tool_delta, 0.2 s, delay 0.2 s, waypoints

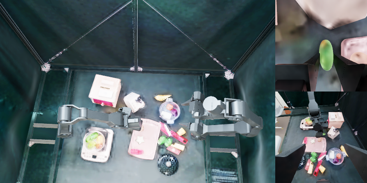R 197 1004 292, -76 64 14, 19 1 98, 86. L -63 1333 342, 18 94 30, 96 -10 -25, 22. Camera 1349, -1 93 37, 100 1 0

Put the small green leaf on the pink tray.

R501500500500500500500 L498531457500500500491
